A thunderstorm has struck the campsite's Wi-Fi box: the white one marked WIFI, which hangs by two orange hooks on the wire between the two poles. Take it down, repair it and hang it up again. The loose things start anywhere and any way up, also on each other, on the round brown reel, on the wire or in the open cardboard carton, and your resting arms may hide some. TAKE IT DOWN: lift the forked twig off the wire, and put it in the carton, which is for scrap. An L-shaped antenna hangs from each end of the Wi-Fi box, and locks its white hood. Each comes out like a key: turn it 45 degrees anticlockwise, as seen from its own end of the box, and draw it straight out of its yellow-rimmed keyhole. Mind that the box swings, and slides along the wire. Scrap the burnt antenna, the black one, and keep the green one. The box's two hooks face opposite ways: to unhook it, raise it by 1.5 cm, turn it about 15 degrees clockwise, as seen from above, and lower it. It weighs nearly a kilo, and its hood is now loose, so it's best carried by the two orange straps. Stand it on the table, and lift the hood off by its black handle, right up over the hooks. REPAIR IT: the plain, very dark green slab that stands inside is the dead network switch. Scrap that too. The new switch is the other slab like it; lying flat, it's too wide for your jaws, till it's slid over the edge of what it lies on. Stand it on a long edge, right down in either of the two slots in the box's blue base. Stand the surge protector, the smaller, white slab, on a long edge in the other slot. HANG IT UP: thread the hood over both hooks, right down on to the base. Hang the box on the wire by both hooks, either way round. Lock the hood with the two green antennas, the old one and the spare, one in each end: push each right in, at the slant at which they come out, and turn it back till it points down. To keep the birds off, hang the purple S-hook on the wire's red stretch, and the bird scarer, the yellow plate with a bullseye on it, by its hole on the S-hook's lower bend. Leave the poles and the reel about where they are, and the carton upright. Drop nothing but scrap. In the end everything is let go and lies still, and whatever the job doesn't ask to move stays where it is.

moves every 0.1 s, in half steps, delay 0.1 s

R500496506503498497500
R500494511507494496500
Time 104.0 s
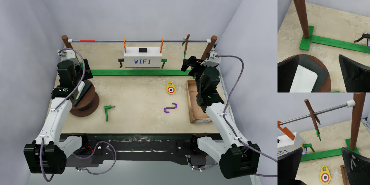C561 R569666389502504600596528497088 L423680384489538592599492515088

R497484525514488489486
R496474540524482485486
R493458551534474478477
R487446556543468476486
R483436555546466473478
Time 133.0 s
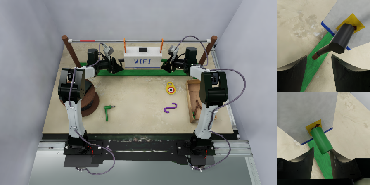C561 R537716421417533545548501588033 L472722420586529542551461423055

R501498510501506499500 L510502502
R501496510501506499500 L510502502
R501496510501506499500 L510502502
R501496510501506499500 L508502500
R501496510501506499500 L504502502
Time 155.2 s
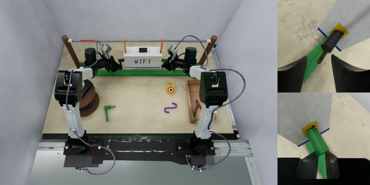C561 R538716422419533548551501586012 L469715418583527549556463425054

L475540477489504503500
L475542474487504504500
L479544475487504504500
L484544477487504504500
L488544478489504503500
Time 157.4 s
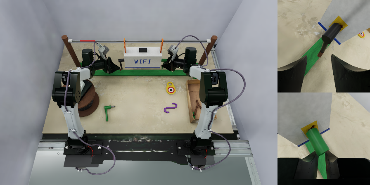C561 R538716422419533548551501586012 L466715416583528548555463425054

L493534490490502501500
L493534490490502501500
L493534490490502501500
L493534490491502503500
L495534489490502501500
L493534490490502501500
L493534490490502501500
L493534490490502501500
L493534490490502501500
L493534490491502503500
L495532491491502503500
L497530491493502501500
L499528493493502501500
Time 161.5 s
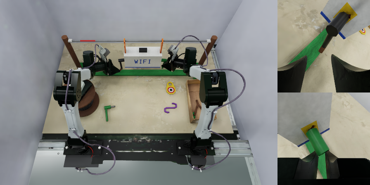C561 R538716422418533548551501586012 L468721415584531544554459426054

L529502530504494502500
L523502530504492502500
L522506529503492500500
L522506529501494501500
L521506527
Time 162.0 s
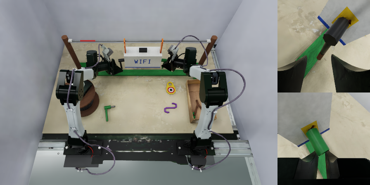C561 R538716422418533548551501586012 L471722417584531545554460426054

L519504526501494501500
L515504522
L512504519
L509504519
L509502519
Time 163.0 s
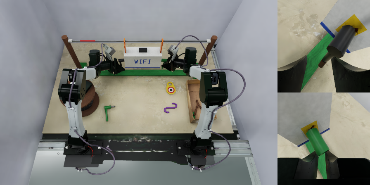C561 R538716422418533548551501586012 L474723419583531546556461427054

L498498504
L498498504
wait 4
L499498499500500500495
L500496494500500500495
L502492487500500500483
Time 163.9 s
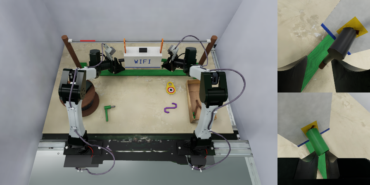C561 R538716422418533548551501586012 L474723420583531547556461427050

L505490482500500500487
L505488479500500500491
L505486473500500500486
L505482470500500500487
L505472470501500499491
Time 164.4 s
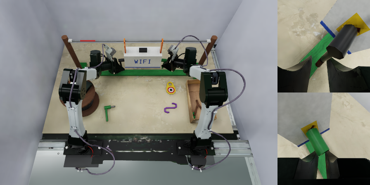C561 R538716422418533548551501586012 L474725418583532546556460428024

L505466476
L503462477507500499495
L505466479506500500495
L502472479504500499477
L502474484504500499479
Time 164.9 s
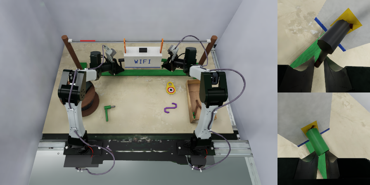C561 R538716422418533548551501586012 L475723416582532547556460428020

L502474484504502499481
L502474484504502499481
L502474484504502499481
L502474484
L502474484
L500474486
L500474489
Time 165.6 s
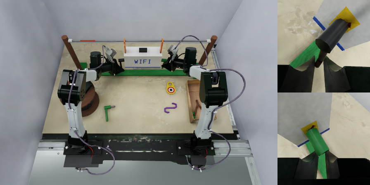C561 R538716422418533548551501586012 L475723415583532547556460428019

L500476494
L501478499
L501478499
L501478499
L501478499
L501478499
L500478500
L501480501
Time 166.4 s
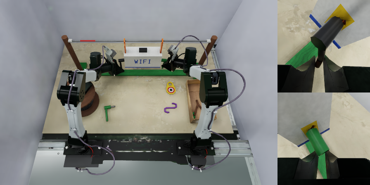C561 R538716422418533548551501586012 L475722414583532546556459428018

L501482504
L500482506507500499490
L500482506507500499490
L500482506507500499490
L500482506507500499490
L501484507507500499490
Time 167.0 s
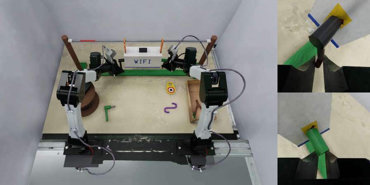C561 R538716422418533548551501586012 L475722413583533546556459428017

L501484507507500499490
L500484508507500499490
L500484508507500499490
L500484508507500499490
L500484508507500499490
L500484508507500499490
L500484508507500499490
L500484508
L501484507
L501486507
L501486510
L500488514
L498492521506500500514
L496498528506500500510
L496500537506500500529
L494522531497502500519
L490548515487502501522
L493562507482502501509
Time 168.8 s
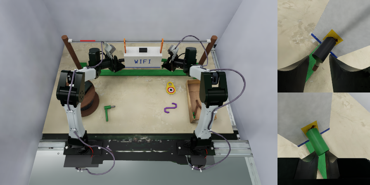C561 R538716422419533548551501586011 L475714420582526550556467424048

L499570499479504501506
L502576493477504502500
L502578490477504502500
L502580487477504502500
L498578486476504501500
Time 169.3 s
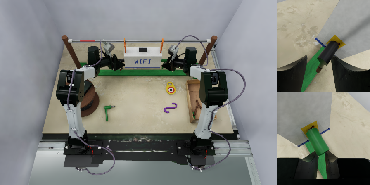C561 R538716422419533548551501586012 L474713422583525551556468424054

L493576481476504501500
L482572476476504501500
L474570470477504502500
L471570470474502502500
L468570467476502504500
L473564465476502504500
L475558463479502504500
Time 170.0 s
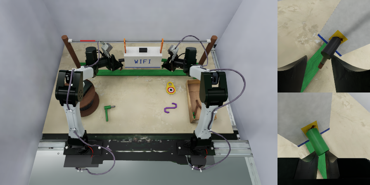C561 R538716422419533548551501586012 L471714421583525550556467424054

L475556463479502504500
L477556464479502504500
L478556466479504504500
L478560466476504504500
L482562467476504504500
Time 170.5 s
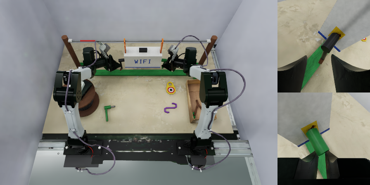C561 R538716422419533548551501586012 L468712419583524550556468423054

L485564467476502504500
L489566469476502504500
L492566469474502502500
L492564472476502504500
L491564473476502504500
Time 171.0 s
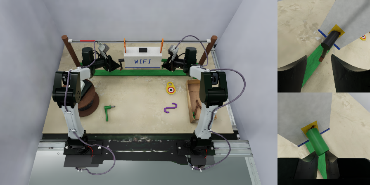C561 R538716422419533548551501586012 L467712419583524550556468423054

L491564473476502504500
L491562473476502504500
L491562473476502504500
L492562474476502504500
L492560474477502502500
L492560474477502502500
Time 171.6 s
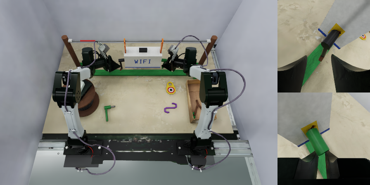C561 R538716422419533548551501586012 L467712419583525550556468423054

L492560474477502502500
L492560474477502502500
L492560474477502502500
L492560474477502502500
L492558477477500502500
L495552480480500502500
L498542486484500501500
L499536490487500501500
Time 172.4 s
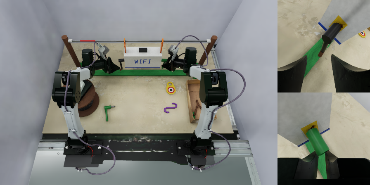C561 R538716422419533548551501586012 L466715416583528548556464425054

L500534492487500501500
L499532493489500500500
L499532493490500501500
L499532493490500501500
L499532493490500501500
L499530493490500501500
L499530493490500501500
L499532493489500500500
L499532493489500500500
L499530493489500500500
L499530493489500500500
L499532493489500500500
L499532493489500500500
L499530493489500500500
L499530493489500500500
L499530493490500501500
L499530493489500500500
L499532493489500500500
L499530493489500500500
L499532493489500500500
L499530493489500500500
L499530493489500500500
L500530494489500500500
L500532494489500500500
L502532493489500500500
L500530494489500500500
L499532493489500500500
L499532493489500500500
L499532493490500501500
L500530494490500501500
L500532494489500500500
L500530494489500500500
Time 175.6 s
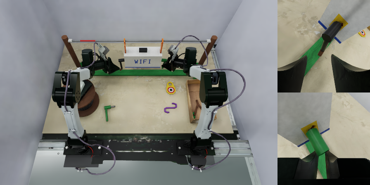C561 R538716422419533548551501586012 L466716416583528548555464425054

L500530494489500500500
L503532494489500500500
L506534497489500500500
L516536502489500500500
L524540508490500501500
L532542514490500501500
L534542518490498501500
L535534522493498501500
L530526526494496500500
L525522529496494501500
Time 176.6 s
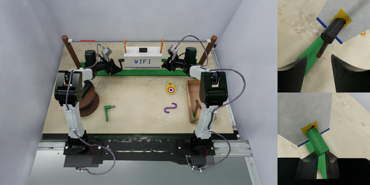C561 R538716422419533548551501586012 L470719416584529545554463424054

L522524529496494501500
L521524525494494500500
L522524523494494500500
L521524522494494500500
L516522520496494501500
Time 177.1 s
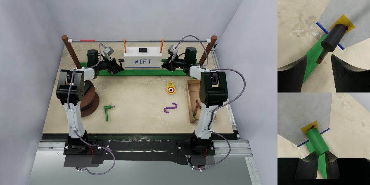C561 R538716422419533548551501586012 L473720418584529546554463425054

L514520520496494501500
L509520519494494503500
L508520517493496501500
L510522516493496501500
L510524513493496501500
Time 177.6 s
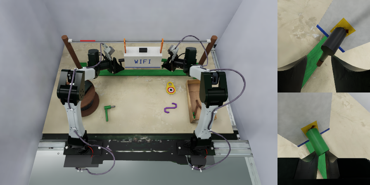C561 R538716422419533548551501586012 L473719419584529547555464424054

L510528510492496500500
L510528510492496500500
L510528510490496501500
L510528510493496501500
L510528510493496501500
L510528510493496501500
L510528510493496501500
L510528510493496501500
L508524509493496501500
L505510509
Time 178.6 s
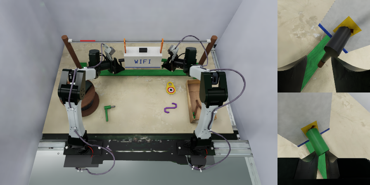C561 R538716422419533548551501586012 L474723419583531546555462426054

L501498507
L498492507
L498492504
L498494504
L498494504
L498494504
L498494504
L498494504
L498494504
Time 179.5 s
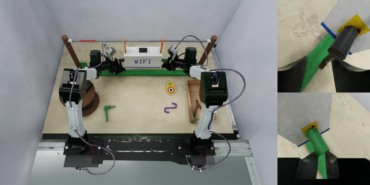C561 R538716422419533548551501586012 L474723420583531547556462427054

L499496501
hold
L500498497499500499495
L500496494499500499495
L503492486500500500484
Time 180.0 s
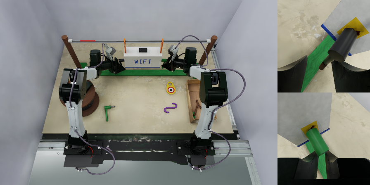C561 R538716422419533548551501586012 L474723420583531547556461427050

L503490480500500500487
L503488477500500500491
L505486473500500500486
L506478472501500501486
L506468472503500500490
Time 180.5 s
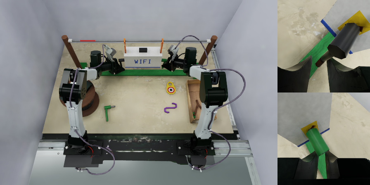C561 R538716422419533548551501586012 L475725418582532547556460428024

L506466478
L503468477504502499495
L502474479504500499495
L502480479503500500478
L502480482503500500479
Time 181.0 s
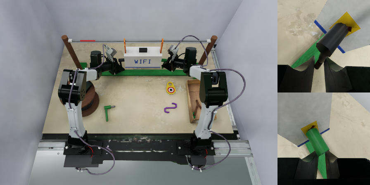C561 R538716422419533548551501586012 L475722417582532547556461427019

L502482484503500500481
L502482484503502500482
L500480486503502500482
L502482484
L502482484
L502482484
L500482486
L502480484
L502482487
L500482489
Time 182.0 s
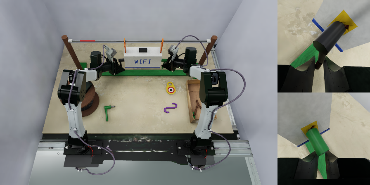C561 R538716422419533548551501586012 L475722416582532547557461428018

L502482490
L502482490
L502482490
L502482490
L502482490
L502484490
L503484494
L501486499
L500488503
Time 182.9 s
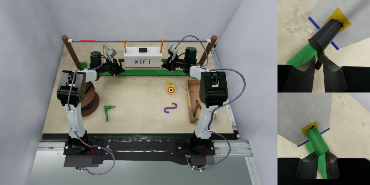C561 R538716422419533548551501586012 L476722414582533546557460428017

L501488504
L501488504
L501488504
L501488504
L501488504
L501488504
L501488504
L501490504
L500490503
L500490503
L500490503
L501490504
L500490506
L498492507
L498494510
L495498518504500499514
L495502527504500499511
L494506534504500499530
L495516535501500499519
L492534527494500500521
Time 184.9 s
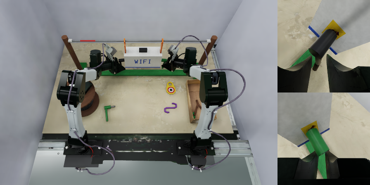C561 R538716422419533548551501586012 L476717418583529548556465425046

L490550518489500500508
L493552513487502501506
L496550507487502501500
L496548504487502501500
L494548503486502500500
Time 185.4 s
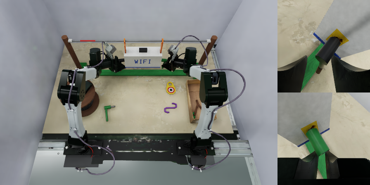C561 R538716422419533548551501586012 L476717420583528549556465425054

L490548498486502500500
L486546497486502500500
L475542491487502501500
L466540485487500501500
L464540485486500502500
L465538481486500502500
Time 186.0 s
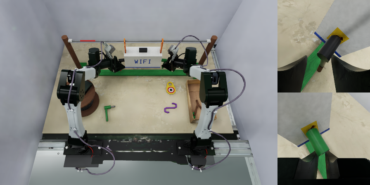C561 R538716422419533548551501586012 L473717420583527549556465425054

L469532477486500502500
L472530474487500501500
L474528472487500501500
L475530477487500501500
L475530480487502501500
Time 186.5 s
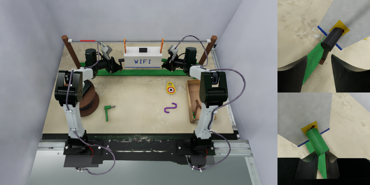C561 R538716422419533548551501586012 L470716418583527549556465425054

L476530481486502502500
L481532480484502501500
L483534483484500501500
L488534484484500501500
L489536483484500501500
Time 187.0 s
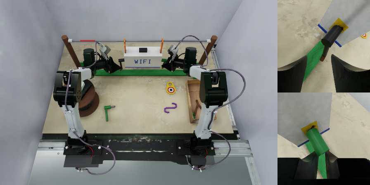C561 R538716422419533548551501586012 L468715418583527548555466424054

L489536483484500501500
L488536484484500501500
L488536484484500501500
L489536486484500501500
L489536486484500501500
L489534486486500500500
L489534486487500501500
L489534486487500501500
L489534486487500501500
L489534486487500501500
L488534487487500501500
L489532488487500501500
L492526491489500500500
L496524493490500501500
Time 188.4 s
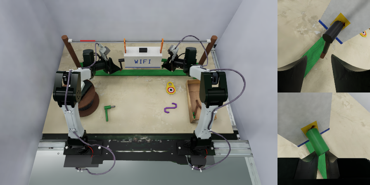C561 R538716422419533548551501586012 L467717416583529548556464425054

L499522493492500500500
L499522493492500500500
L497520494492500500500
L497520494492500500500
L497520494492500500500
L497520494492500500500
L497520494492500500500
L499518496493500501500
